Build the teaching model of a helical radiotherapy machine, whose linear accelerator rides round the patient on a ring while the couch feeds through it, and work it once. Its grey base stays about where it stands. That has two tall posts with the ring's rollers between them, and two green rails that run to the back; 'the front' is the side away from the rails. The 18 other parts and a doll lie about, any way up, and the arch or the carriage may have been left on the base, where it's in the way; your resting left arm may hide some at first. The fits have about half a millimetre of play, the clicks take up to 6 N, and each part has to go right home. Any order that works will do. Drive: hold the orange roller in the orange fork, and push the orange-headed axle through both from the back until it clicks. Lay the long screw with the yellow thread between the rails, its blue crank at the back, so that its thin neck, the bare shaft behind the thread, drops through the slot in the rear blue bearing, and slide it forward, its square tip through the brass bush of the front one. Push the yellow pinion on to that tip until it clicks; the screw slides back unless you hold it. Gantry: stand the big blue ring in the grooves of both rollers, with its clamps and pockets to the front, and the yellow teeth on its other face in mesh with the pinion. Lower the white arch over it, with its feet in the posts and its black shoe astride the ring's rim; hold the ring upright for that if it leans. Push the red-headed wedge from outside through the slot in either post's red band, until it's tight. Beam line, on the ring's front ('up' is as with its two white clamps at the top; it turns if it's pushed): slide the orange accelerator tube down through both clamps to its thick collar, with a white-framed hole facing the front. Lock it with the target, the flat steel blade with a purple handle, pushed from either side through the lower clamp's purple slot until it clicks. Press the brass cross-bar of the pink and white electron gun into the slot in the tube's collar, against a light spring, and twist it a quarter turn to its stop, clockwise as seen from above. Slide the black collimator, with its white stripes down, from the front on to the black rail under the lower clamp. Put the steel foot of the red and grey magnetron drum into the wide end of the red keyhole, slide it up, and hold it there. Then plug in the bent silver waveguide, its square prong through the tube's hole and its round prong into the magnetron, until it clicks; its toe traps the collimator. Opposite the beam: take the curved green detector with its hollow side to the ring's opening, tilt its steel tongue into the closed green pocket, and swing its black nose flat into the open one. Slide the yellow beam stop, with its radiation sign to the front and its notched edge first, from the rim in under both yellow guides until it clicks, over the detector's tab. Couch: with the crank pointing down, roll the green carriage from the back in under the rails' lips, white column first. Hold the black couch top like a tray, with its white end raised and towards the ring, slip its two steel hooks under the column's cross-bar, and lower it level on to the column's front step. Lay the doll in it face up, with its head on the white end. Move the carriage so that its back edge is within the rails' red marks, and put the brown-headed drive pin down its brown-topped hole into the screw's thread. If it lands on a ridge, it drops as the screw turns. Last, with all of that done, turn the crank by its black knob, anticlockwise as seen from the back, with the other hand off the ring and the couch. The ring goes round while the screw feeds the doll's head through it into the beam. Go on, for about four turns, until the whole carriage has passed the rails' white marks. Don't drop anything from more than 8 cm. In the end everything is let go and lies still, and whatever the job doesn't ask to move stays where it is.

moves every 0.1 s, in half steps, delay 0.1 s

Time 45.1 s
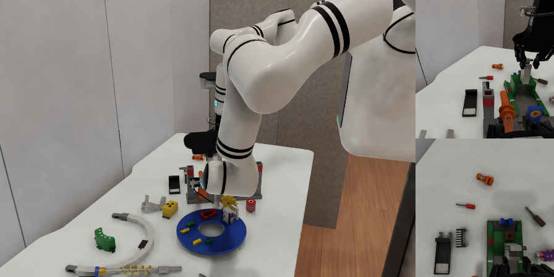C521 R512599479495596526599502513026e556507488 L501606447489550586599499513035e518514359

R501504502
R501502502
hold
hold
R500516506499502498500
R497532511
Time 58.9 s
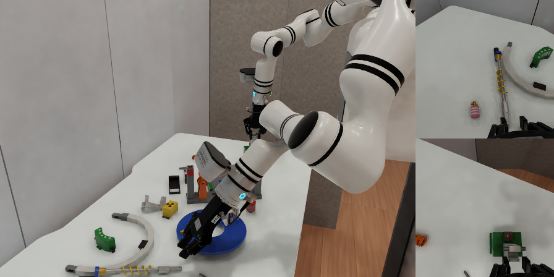C521 R545602518497596526600501507025e586507528 L487614386438578488481500598025e541537346

L486512494
L489510499
L489506499
L487506499e528518505
L485508498e537522506
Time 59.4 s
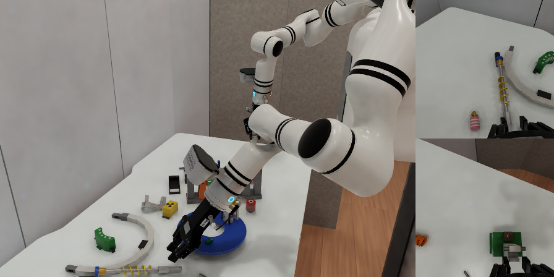C521 R545602518497596526600501507025e586507528 L481615385438577488482501598025e545540345

L498516499
L501510502
hold
Le516508504
Le516508504
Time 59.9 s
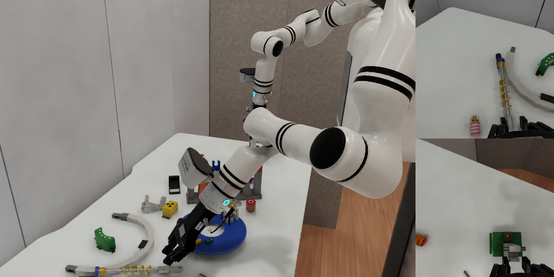C521 R545602518497596526600501507025e586507528 L480617385438578488481500598025e548542346

L505504503
hold
hold
hold
hold
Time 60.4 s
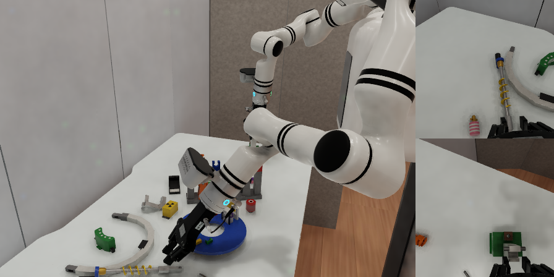C521 R545602518497596526600501507025e586507528 L481617385439578488481500598025e550543347

hold
hold
L491514496
L484528494501500498500
L481528493
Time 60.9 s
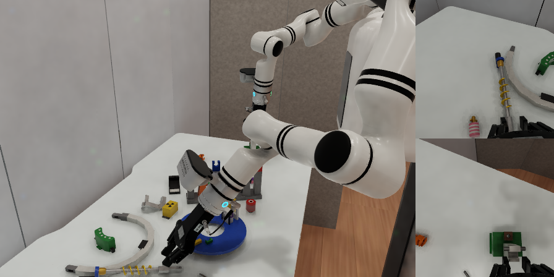C521 R545602518497596526600501507025e586507528 L480619385439578488481500598025e550543347

L481524497e512510513
L482516497e516512514
L496518501
L496512501
L494508500
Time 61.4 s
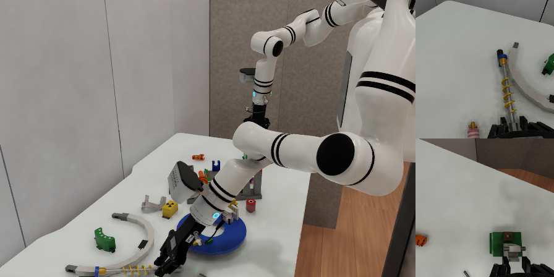C521 R545602518497596526600501507025e586507528 L476624383440579488481500598025e551544349

L495502504500500500476
L499500502500500500476e508504506
L499500502500500500487e509504504
L502502501500500500489
L501500502500500500489
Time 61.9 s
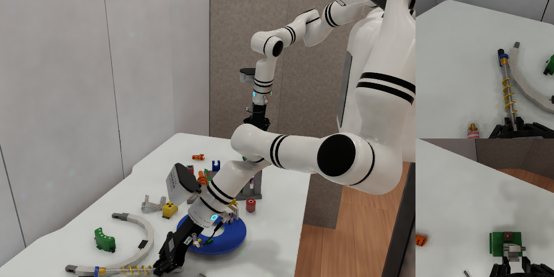C521 R545602518497596526600501507025e586507528 L475625383440579488481500598013e552545350

L500500500500500500489
L500480500
L500460500
L496438499
L496430495
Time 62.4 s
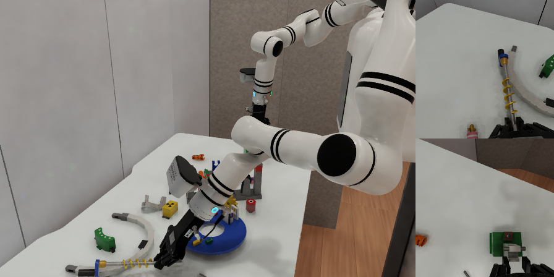C521 R545602518497596526600501507025e586507528 L476618384440579488481500598013e552544349

L497454497e507502494
L495484497e513506501
L504502499
hold
hold
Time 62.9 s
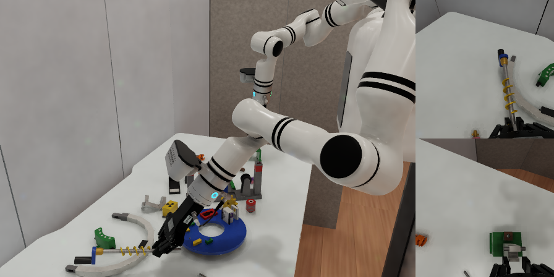C521 R545602518497596526600501507025e586507528 L475612384440579488481500598013e552544348

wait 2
L497488528503506503490
L493478556508512506490
L492474567508516508490
L494472568508516508490
L499472571508516506490
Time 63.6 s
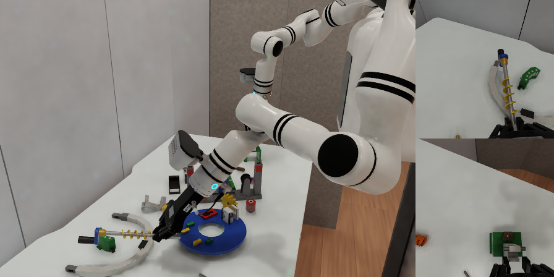C521 R545602518497596526600501507025e586507528 L474608394436576497489495599013e552545350

L501472577508518508490e501506518
L500482550505512505490e504506513
L506484550507510504490
L507480560507512504490
L510474578510518506490
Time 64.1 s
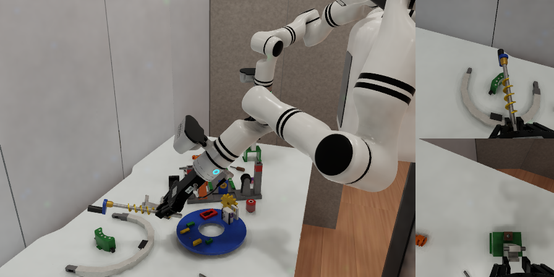C521 R545602518497596526600501507025e586507528 L475603407433574508500490599013e552545352

L504482551505512505490
L507484548505512505490
L512480559506516507490
L517474576508520506490e479492508
L510482549505512503490e476490505
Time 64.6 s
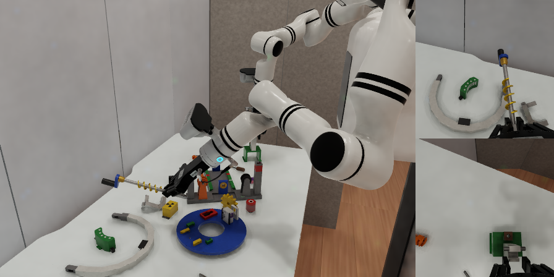C521 R545602518497596526600501507025e586507528 L478598424432570522515483597013e550545355

L507482546505512505490
L515482554505516505490
L522478571507520504490
L515484548507512502490
L520486548507512502490
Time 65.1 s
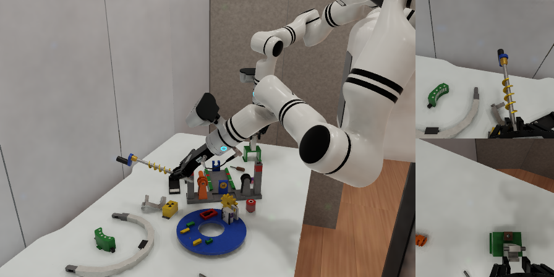C521 R545602518497596526600501507025e586507528 L482594437433566534527479594013e547544357

L526484557505516503490e477490508
L531480572507522504490e470486511
L515484546504514505490
L517488539503514503490
L529488552505518503490
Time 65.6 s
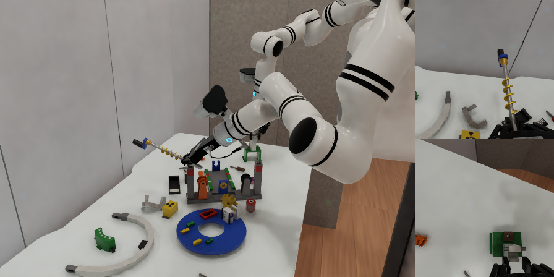C521 R545602518497596526600501507025e586507528 L487591449436563545539477589013e544543359

L538484568507522502490
L525490543504514501490e478488510
L528492542502516501490e473484508
L532492549501522504490
L544488560505526503490
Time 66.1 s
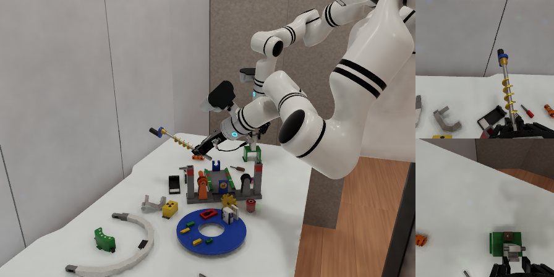C521 R545602518497596526600501507025e586507528 L495588461443560556552474581013e540541361

L527494536502514501490
L528498534501516502490
L542500546501522502490e469478515
L553496556502526499490e462472521
L534496540499522502490
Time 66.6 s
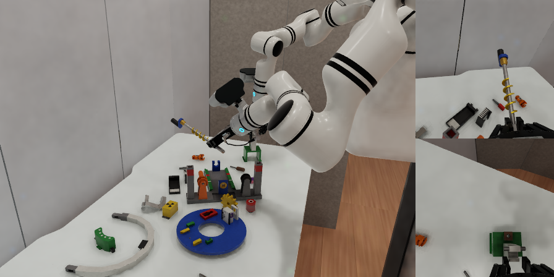C521 R545602518497596526600501507025e586507528 L506588472454559567566472570013e536538364

L527500530499518502490
L528506525498518501490
L530506525498520501490e461462517
L534510526496524501490
L533508530493528506490e421380574
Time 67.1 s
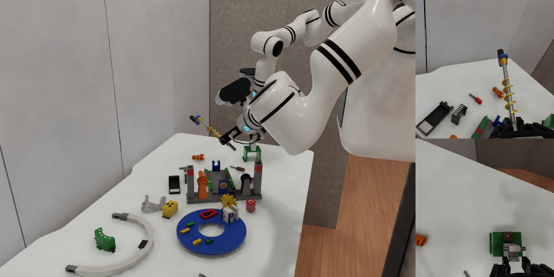C521 R545602518497596526600501507025e586507528 L517590480467560573576471558013e529530370

L526508532491534511490e444376589
L532514533490538509490
L522522521486538508490
L515532508481536505490e501426568
L492534500478534510490
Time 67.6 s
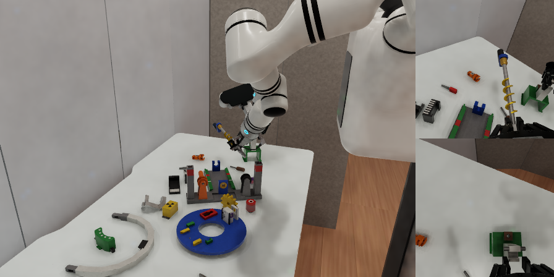C521 R545602518497596526600501507025e586507528 L527599484490569571592480533013e519506389

L480536495478530510490
L466536489476524511490
L466530489480518510490
L467520495484514511490
L484512496491508505490
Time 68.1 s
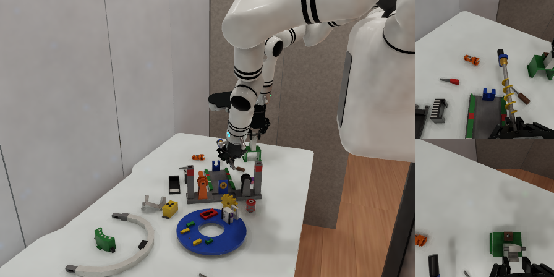C521 R545602518497596526600501507025e586507528 L520608480496580559598491519013e522497400

L487508499493506504490
L482510495491504505490
L480508495493504504490
L485506498495504504490
L487508497495502504490
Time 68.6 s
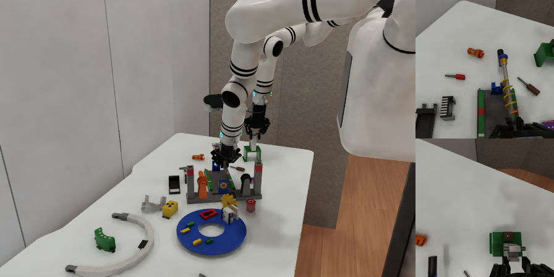C521 R545602518497596526600501507025e586507528 L516611479496584553599496514013e524496404

L489506499497502503490
L491506498497502503490e499506498
L488508495495502504490
L491506496495504504490
L493502498
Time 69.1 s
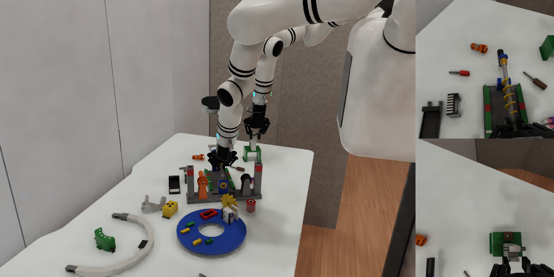C521 R545602518497596526600501507025e586507528 L513613477494586550599499513013e526497405

L496498501e496502495
hold
L496498499
L494498500
L494498502
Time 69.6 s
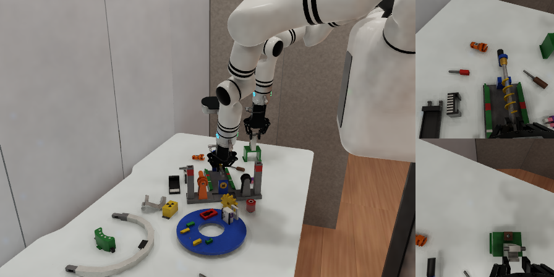C521 R545602518497596526600501507025e586507528 L513613477495587549599499512013e526497405

L496498501
hold
hold
hold
hold
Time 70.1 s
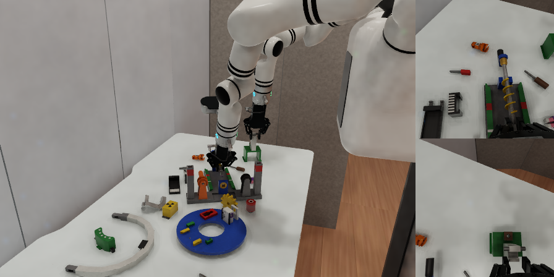C521 R545602518497596526600501507025e586507528 L513613477494587549599499513013e526498405

L500508500
L502518499
L506526498
L510526497499502498490
L508518498
L506518492
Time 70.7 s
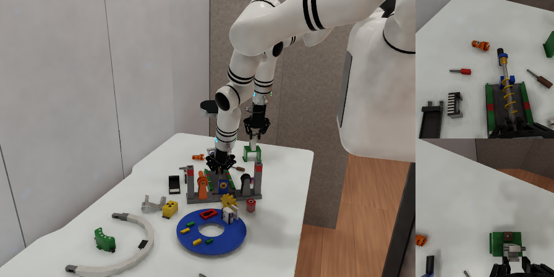C521 R545602518497596526600501507025e586507528 L512616478494586550599500512013e526502404

L508518492
L507516488
L506510486
L504504486
L501500489
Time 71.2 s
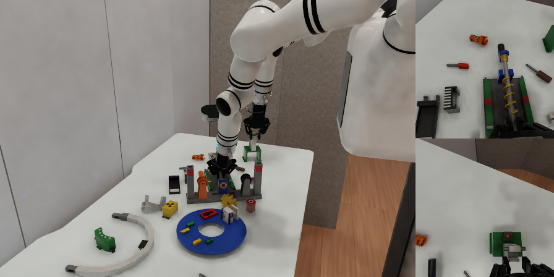C521 R545602518497596526600501507025e586507528 L513618476495587550599499512013e526503403

L500502492
L502504491
L502506493
L502506493
L504506493
L504506493
L504504493
L504504493
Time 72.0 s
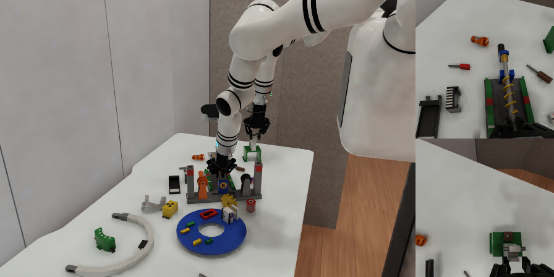C521 R545602518497596526600501507025e586507528 L513618476494586550599499513013e526503403

L504504493
L504506493
L505506495
L505506495
L503504495
L503506495494502500490
L503506497489502499490
L504506501487502499490
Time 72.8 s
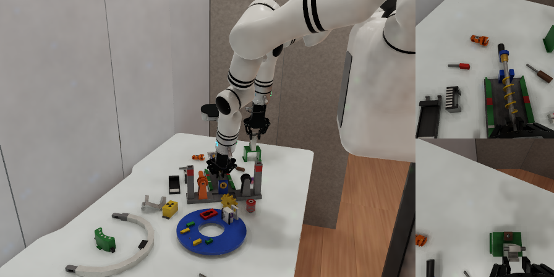C521 R545602518497596526600501507025e586507528 L513618476495588548599500512013e527503405

L502504501489502499490
L503504503489502499490
L502502506489500499490
L504500505494502500490
L504498505
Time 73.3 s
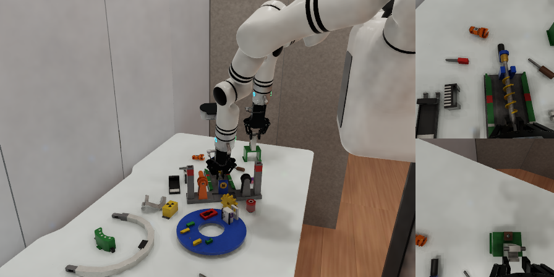C521 R545602518497596526600501507025e586507528 L513619476496592540599500512013e531503409

L502498506
L502498506
L502498508
L502498506
L501498504
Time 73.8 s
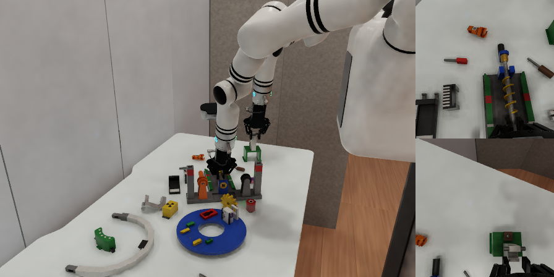C521 R545602518497596526600501507025e586507528 L513619476496592539599500511013e531503409

hold
hold
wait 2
L498498499
L497498497
L497498497
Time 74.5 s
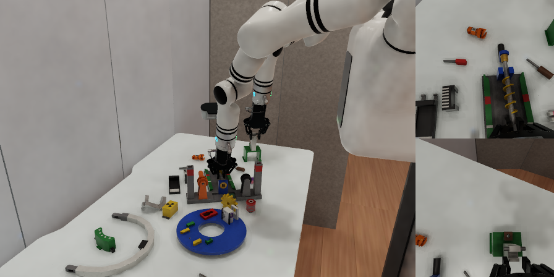C521 R545602518497596526600501507025e586507528 L513619476496592540599500511013e531503409

L499500496
L501500498
hold
hold
L499498498
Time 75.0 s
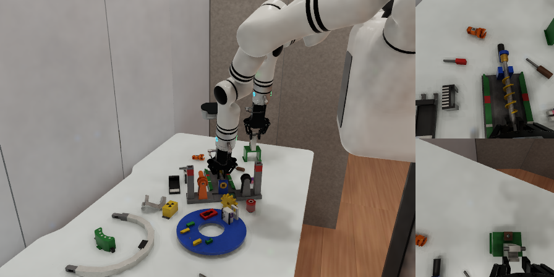C521 R545602518497596526600501507024e586507528 L514619476496592540599500511013e531503409

L498498499
hold
L498500499
L498502499
L498502501
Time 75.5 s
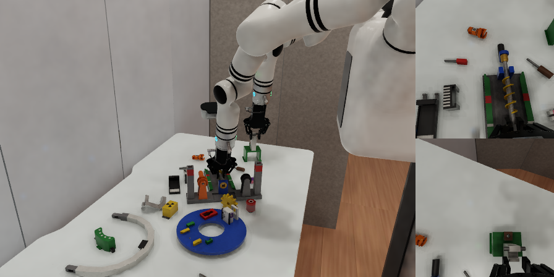C521 R545602518497596526600501507024e586507528 L513618476496592540599500511013e531503409

L502504499
L502504499
L506504498
L508502498
L506500498
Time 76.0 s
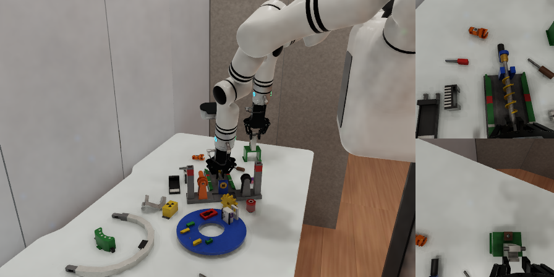C521 R545602518497596526600501507024e586507528 L513619476496592540599500511013e531503409

hold
L500496500
hold
L498496499
L498498499
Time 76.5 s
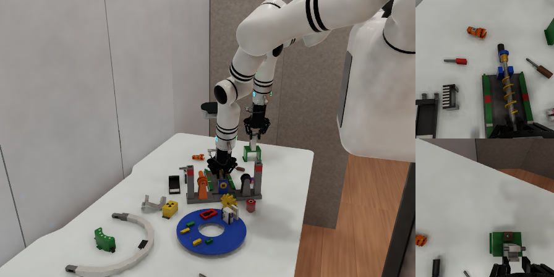C521 R545602518497596526600501507024e586507528 L513618476496592540599500511013e531502409

L496500499
L496502499
L496502499
L499502498
L501502496e493504491
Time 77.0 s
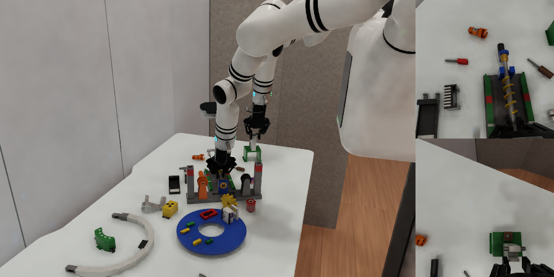C521 R545602518497596526600501507024e586507528 L513618476496592540599500511013e530503409

L502502493e491500490
L500500492
L501498496
hold
hold
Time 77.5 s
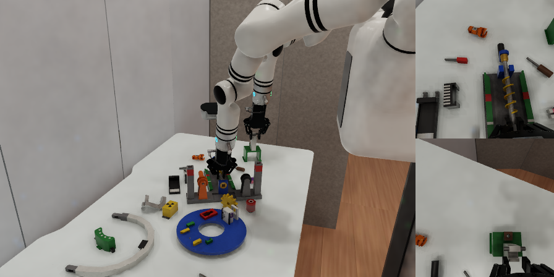C521 R545602518497596526600501507024e586507528 L513619475496591540599500511013e529502408

hold
L500500492
L502502485
L501500483
L501500483498500501490
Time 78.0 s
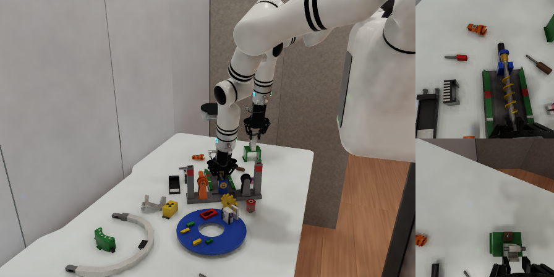C521 R545602518497596526600501507024e586507528 L514619473496592540599500511013e528501407

L501500489
L500500494
L501500489
L502500491
L502500491
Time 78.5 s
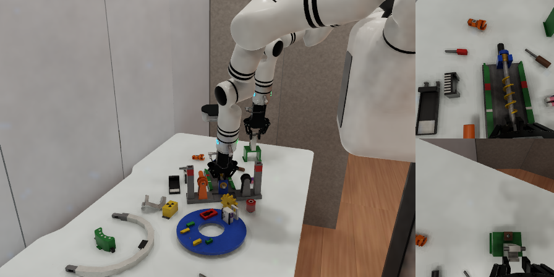C521 R545602518497596526600501507024e586507528 L514619470496592539599500511013e527499406

L503500489498500501490
L502500493
L503500495
hold
hold
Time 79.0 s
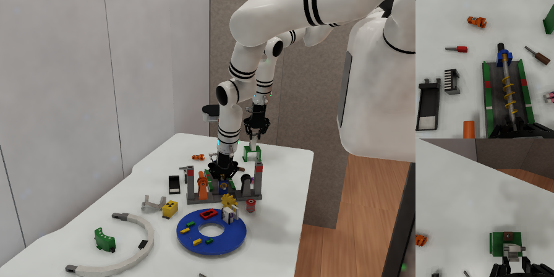C521 R545602518497596526600501507024e586507528 L514619469495592538599500511013e527498407

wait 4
L500500500500500500514
L500500500500500500509
L500500500500500500507
hold
hold
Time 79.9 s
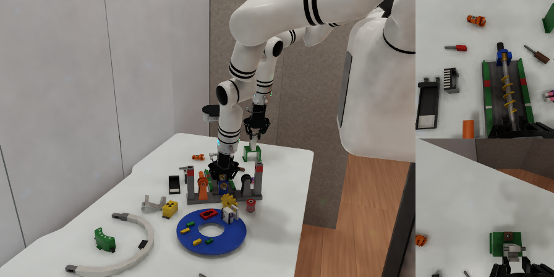C521 R545602518497596526600501507024e586507528 L514619468496592538599500511022e527497406

hold
L499492498
L500482494
L500458485
L500436477
L494452487
L491480498
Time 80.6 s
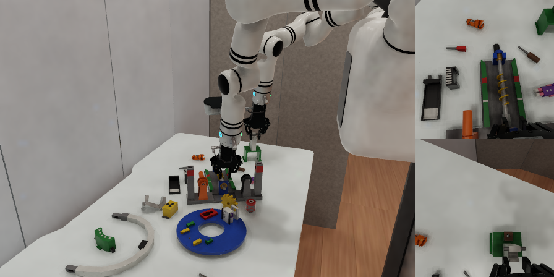C521 R545602518497596526600501507024e586507528 L515611465496593538599500511022e525489406

hold
hold
hold
hold
L472486504504504507540
L446472507509508516540
